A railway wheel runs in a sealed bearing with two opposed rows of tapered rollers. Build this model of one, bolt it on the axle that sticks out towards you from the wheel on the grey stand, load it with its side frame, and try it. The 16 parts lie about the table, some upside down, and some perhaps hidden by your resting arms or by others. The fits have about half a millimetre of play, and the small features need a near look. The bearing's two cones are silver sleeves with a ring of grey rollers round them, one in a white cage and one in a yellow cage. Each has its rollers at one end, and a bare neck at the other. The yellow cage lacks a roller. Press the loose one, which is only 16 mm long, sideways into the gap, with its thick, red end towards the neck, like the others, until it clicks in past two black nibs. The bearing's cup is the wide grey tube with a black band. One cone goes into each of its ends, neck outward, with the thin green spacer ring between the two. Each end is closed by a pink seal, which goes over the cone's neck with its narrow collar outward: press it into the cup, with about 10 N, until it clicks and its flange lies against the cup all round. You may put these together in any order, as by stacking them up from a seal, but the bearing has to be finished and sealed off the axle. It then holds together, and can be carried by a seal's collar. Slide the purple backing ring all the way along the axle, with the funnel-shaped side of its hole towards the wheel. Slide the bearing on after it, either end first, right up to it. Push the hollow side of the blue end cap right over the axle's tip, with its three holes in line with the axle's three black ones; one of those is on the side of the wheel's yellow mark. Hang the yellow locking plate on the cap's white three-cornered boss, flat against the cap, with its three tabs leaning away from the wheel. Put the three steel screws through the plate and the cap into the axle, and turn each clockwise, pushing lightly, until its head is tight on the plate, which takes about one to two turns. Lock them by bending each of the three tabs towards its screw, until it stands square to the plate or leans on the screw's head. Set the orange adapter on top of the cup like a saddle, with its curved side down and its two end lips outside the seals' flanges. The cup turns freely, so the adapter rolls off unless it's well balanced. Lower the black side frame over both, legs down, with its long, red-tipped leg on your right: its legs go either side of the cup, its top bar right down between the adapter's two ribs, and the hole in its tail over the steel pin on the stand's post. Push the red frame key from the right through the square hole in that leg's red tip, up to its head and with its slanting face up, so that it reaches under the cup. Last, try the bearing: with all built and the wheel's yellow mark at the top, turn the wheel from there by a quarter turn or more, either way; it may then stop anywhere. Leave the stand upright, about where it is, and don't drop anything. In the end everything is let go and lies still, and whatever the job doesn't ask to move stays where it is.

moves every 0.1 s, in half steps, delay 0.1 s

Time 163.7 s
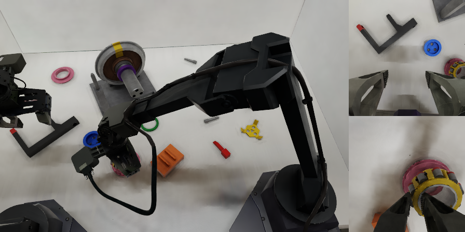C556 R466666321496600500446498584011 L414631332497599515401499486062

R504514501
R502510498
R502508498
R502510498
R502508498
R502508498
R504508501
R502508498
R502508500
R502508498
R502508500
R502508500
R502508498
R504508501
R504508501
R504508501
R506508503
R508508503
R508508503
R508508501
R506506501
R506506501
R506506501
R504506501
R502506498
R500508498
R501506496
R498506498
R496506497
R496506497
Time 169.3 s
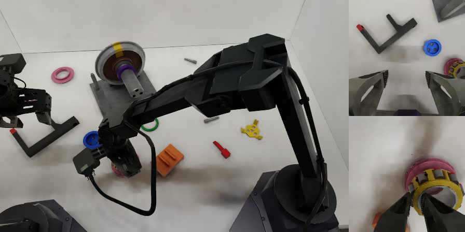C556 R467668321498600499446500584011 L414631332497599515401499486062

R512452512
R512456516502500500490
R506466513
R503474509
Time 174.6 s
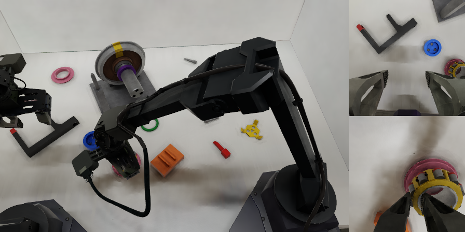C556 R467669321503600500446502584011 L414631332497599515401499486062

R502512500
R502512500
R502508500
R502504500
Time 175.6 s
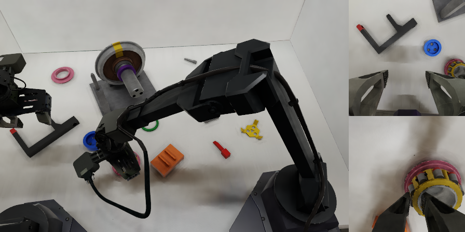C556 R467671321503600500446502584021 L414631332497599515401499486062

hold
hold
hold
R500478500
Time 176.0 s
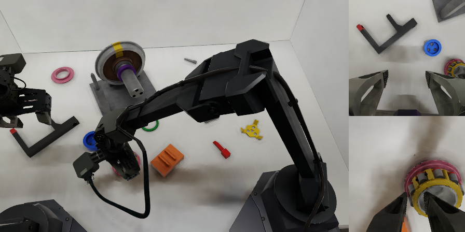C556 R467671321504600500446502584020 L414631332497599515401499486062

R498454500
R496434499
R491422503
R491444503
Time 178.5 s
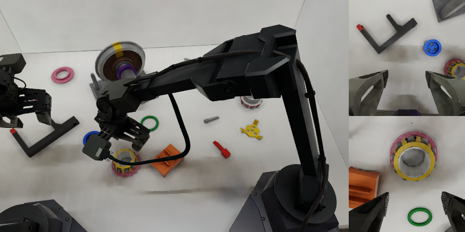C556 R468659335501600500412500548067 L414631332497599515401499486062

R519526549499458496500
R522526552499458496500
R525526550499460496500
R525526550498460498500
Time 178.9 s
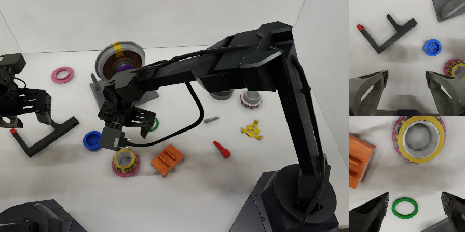C556 R469661343500600500402500522067 L414631332497599515401499486062

R523524550500460498500
R525526548501458496500
R525526548499458496500
R528526545499462496500
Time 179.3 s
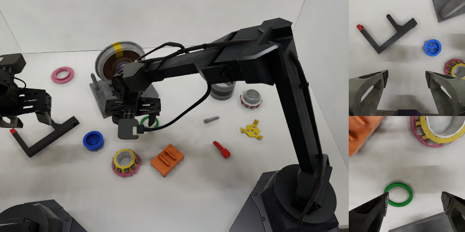C556 R472662352499600501400499494067 L414631332497599515401499486062

R528526541499468496500
R523526532499474496500
R518522517499484496500
R516522513499488496500
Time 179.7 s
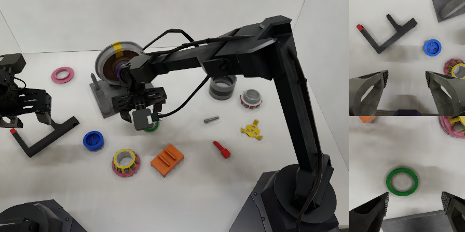C556 R475663358499600501403499474067 L414631332497599515401499486062

R514522512499486496500
R516522515497486495500
R520522517497488495500
R518520515499490496500
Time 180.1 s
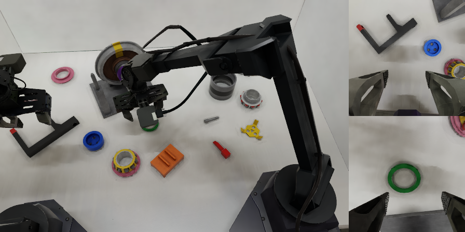C556 R475663360498600501406499466067 L414631332497599515401499486062

R517522511499490496500
R515522510499490496500
R513520506497494495500
R514520504
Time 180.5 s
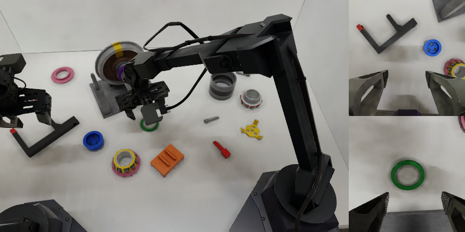C556 R476664362498600501409499460067 L414631332497599515401499486062

R512520502
R510520500
R510520500
R512520500
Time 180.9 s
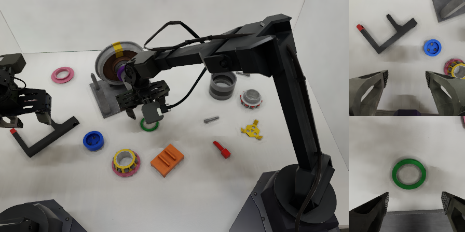C556 R477664363498600501409499459067 L414631332497599515401499486062

R510514500
R506508501
R504506499
R502502498
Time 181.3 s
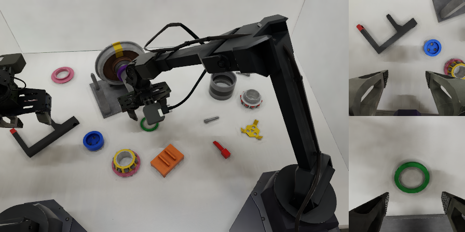C556 R478666363500600500409500460067 L414631332497599515401499486062

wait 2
R502510500
R502520500
R502524500
R504524501
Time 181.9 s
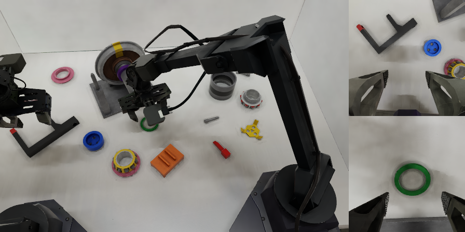C556 R478668363500600500409500460067 L414631332497599515401499486062

R504522501
R504522499500498500500
R503520496
R507520497
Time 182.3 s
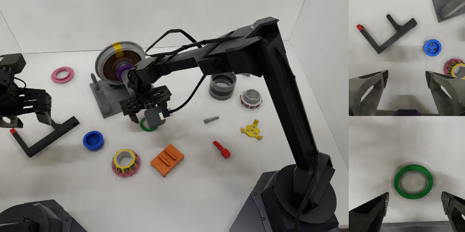C556 R478671363499600500409499459067 L414631332497599515401499486062

R507522495
R507516495
R505510495
R505508495
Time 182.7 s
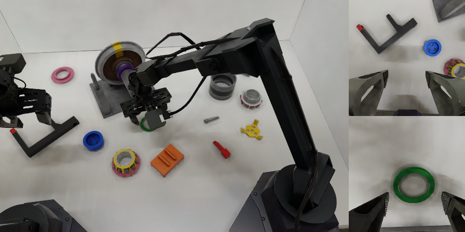C556 R478673363499600500409499459067 L414631332497599515401499486062

R505504497
R505504497
R505504497
R505504497
R502502498
R502502498
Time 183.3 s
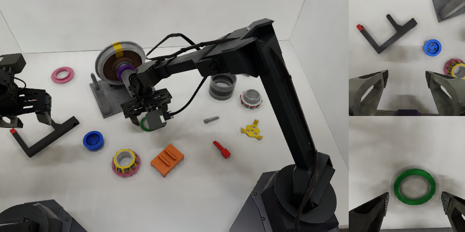C556 R478674363500600500409500459067 L414631332497599515401499486062

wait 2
R500502500
R500506500
R500514500
R500516500
R500514500
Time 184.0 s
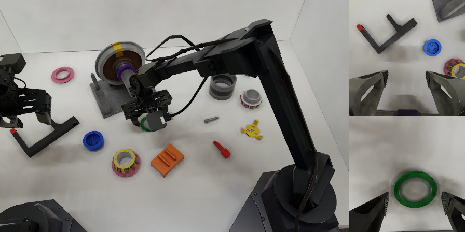C556 R479676363500600500409500459067 L414631332497599515401499486062

R500514500
R500516500
R498512502
R500510502
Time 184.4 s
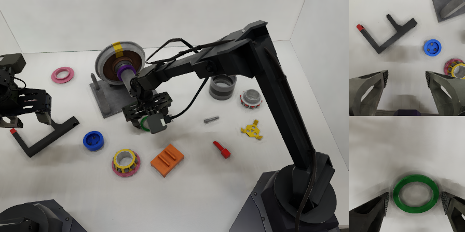C556 R479678363500600500409500459067 L414631332497599515401499486062

R500508502
R498504502
R498504502
R500504502
R498506500
R500504502
R500504502
R500504502
R500506500
R498504500
R498504502
R500504502
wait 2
R500504502500502500460
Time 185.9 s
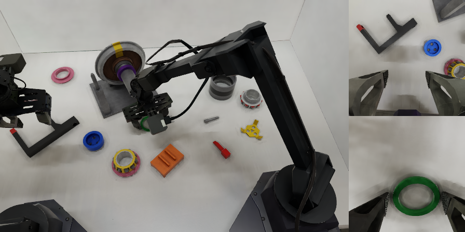C556 R479679363500600500409500458067 L414631332497599515401500486062

R500504502500502500460
R500504502500500500460
R500504502500500500460
R502504500500500498460
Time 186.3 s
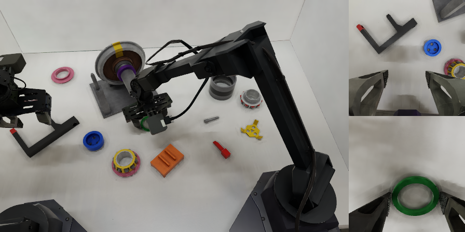C556 R478679363500600500409500458061 L414631332497599515401500486062

R500486502
R500468500
R502452500
R495438503
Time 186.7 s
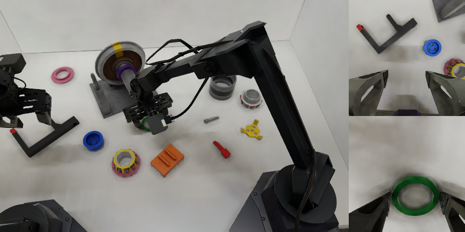C556 R480678362502600499409501458061 L414631332497599515401500486062

R491446505
R489462504503502505490
R491474505
R491476505503502505490
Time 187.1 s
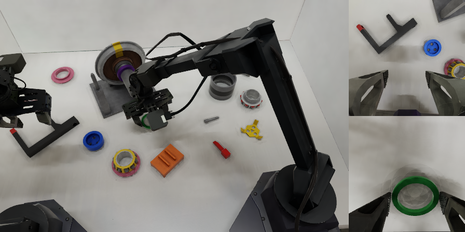C556 R480674362502600499409502458061 L414631332497599515401500486062

R491476505503502505490
R491474505503502505490
R493482503
R496490501
R498496500
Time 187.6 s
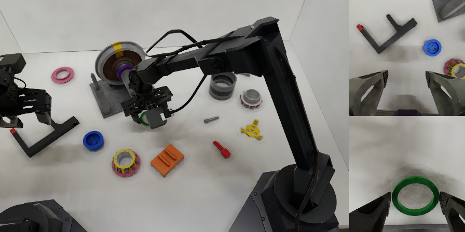C556 R479671363501600500409501459061 L414631332497599515401500486062

hold
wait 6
R490496486500502502490
R481492477500506502490
R469486453500510502490
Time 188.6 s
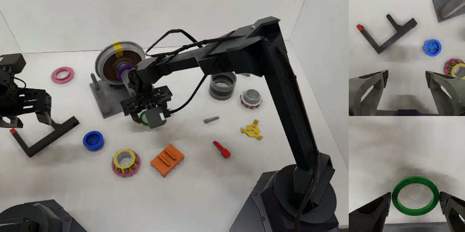C556 R478670362500600500408500461061 L414631332497599515401500486062

R461484435498512500490
R462484433498510500490
R464484430498512500490
R466482430500514500490
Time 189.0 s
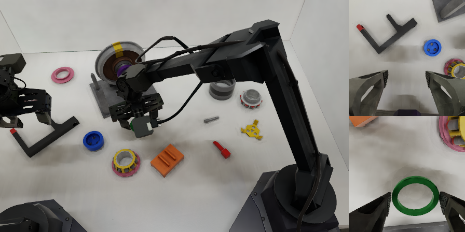C556 R472667353499600500405500468061 L414631332497599515401500486062

R466482428500514500490
R478490444498508500490
R485492453498508500490
R490492458498508500490
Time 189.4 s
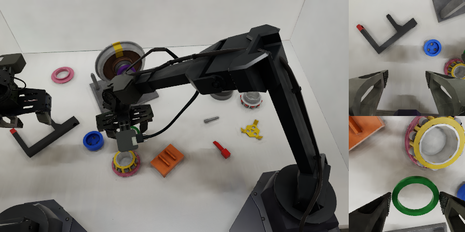C556 R466664343499600501403499476061 L414631332497599515401500486062

R488492458498508500490
R488492460
R491494466498504500490
R496498475498504498490
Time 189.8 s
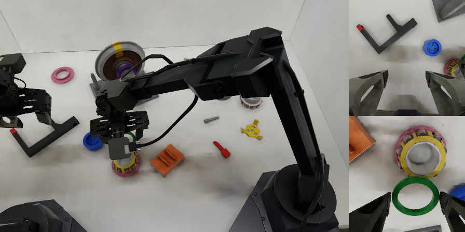C556 R463662337498600501402499481061 L414631332497599515401500486062

R498500484
R496500483500502500490
R496498485
R495496481500502500490
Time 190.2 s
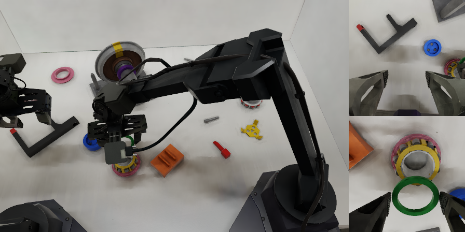C556 R463661334499600500401499483061 L414631332497599515401500486062

R495498481
R498500484500502500490
R498500490
R501500494
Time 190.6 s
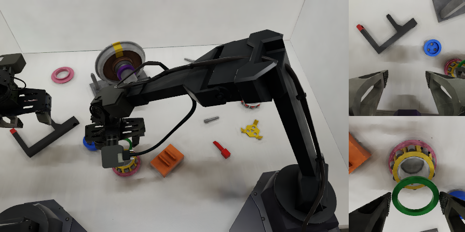C556 R462661331499600500401499485061 L414631332497599515401500486062

R502504498
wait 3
R503504496
R501502496
R500502498
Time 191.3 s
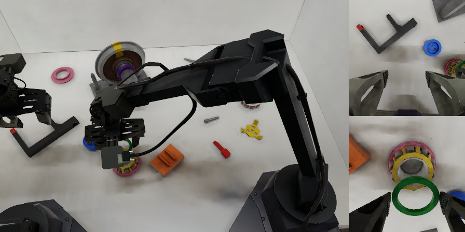C556 R462661331498600501401498485061 L414631332497599515401500486062

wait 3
R503512490
R505520481
R503518478
R505518481
R504518484
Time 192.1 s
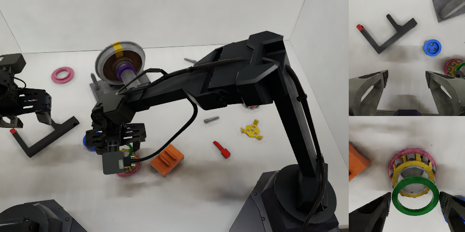C556 R462663328498600501401498485061 L414631332497599515401500486062

R506518485
R504520486498500498490
R504516488
R503514494
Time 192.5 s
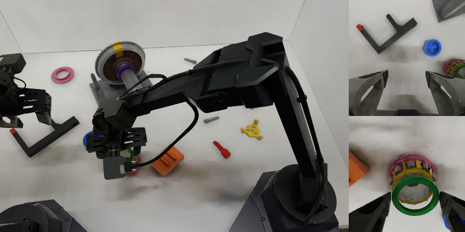C556 R463664326498600501401498484061 L414631332497599515401500486062

R505512497
R505512497
R505514497
R505518497
R505524497
R501520496
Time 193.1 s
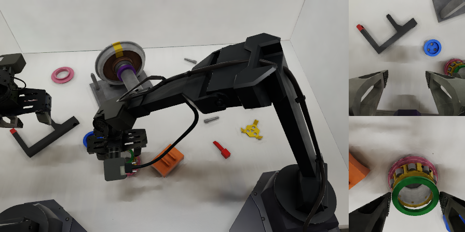C556 R463666326498600501401498484061 L414631332497599515401500486062

R502512498
R502508498
R500506498
R502506498
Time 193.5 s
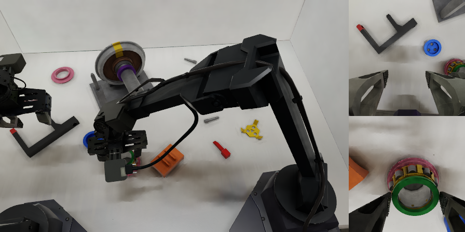C556 R463667326498600501401498485061 L414631332497599515401500486062

R502506498
R502504498
hold
R502504498
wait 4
R500500500500500500514
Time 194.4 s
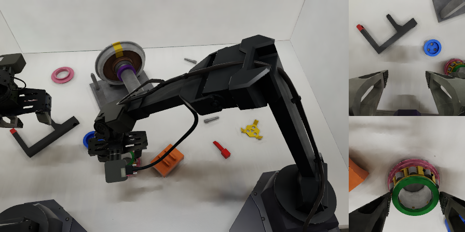C556 R463668326499600500401499485061 L414631332497599515401500486062

R500500500500500500507
R500500500500500500506
hold
hold
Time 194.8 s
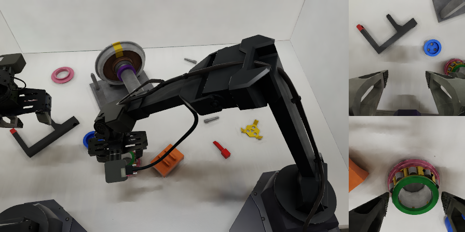C556 R463668325499600500401499485067 L414631332497599515401500486062

hold
R500476500
R500452500
R500432500
R493422503
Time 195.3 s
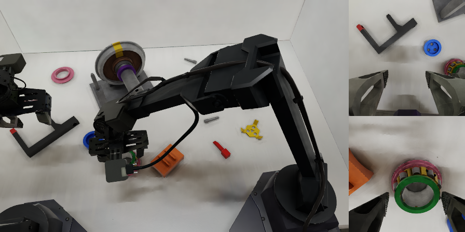C556 R465665325501600500401501485067 L414631332497599515401500486062

R491442503
R487462504
R485474504
R485474504
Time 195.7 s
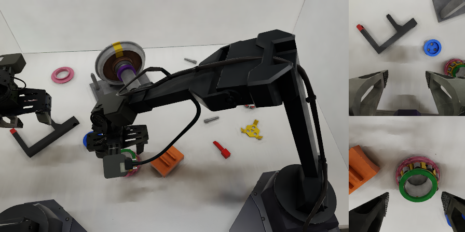C556 R465660325502600499401502485067 L414631332497599515401500486062

R485476504
R485476506
R487482504
R493490503
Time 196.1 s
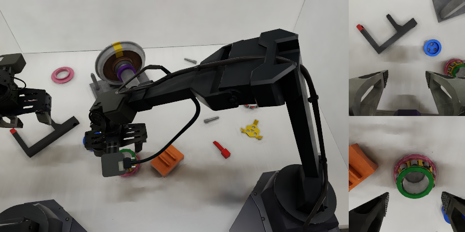C556 R464658325500600500401500485067 L414631332497599515401500486062

R498496500
R498498500
hold
hold
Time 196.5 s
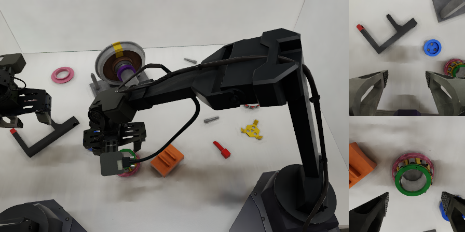C556 R464657325499600500401499485067 L414631332497599515401500486062

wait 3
R502496510500502500460 L496500512502500500505
R506492525500506500460 L494498525504500501505
R513484550500510500466 L488498553506498501500
R519476572500516500486 L482498576508498501500
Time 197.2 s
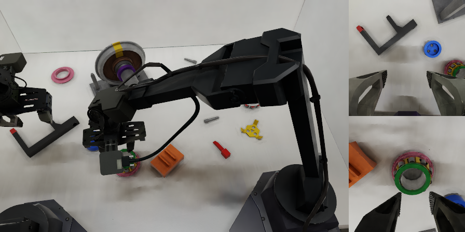C556 R464656327499600500401499486029 L414631334497599516401500486066

R522480570500514500495 L483498570508498501500
R524478570500514500500 L481500572508498501500
R527476573500514500500 L480502580510498502500
R530472579500514500500 L479504588510496502500
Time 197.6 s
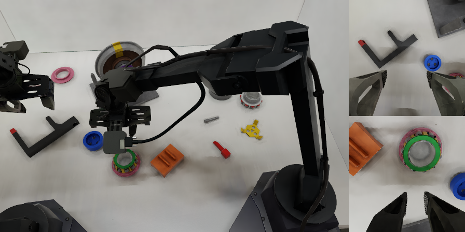C556 R467652338499600500400499495020 L412632346497598519401500485067

R525480559500510500500 L482500562508496503500
R527480559500512500500 L482504562508498503500
R529480559500512500500 L479508572510498502500
R538474572500514500500 L477510585512496502500
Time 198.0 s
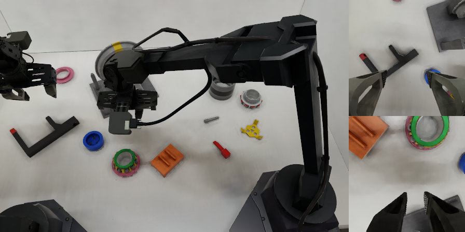C556 R471648349499600500400499503020 L409635359496597523401499484067

R531482559500512500500 L480504562508496501500
R534480558500512500500 L480506562508498501500
R536478556500512500500 L479510572510496502500
R544472567500514500500 L475516583512496504500
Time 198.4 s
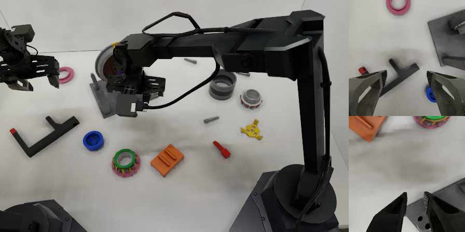C556 R476645357499600500400500510020 L407637368495597526401499483067

R536480554500512500500 L483510560510498502500
R539484552500510500500 L479510559510498502500
R543486553500510500500 L478518567510498502500
R553484563500514500500 L474520579512496504500
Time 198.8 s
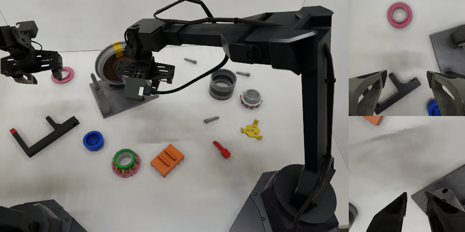C556 R482642366500600500401500517020 L404642379494596529402499482067

R543488551500512500500 L479510558510498503500
R543496549500512500500 L481512558512498502500
R545500549502512500500 L478520565512498502500
R556506559500514500500 L472528575512496502500
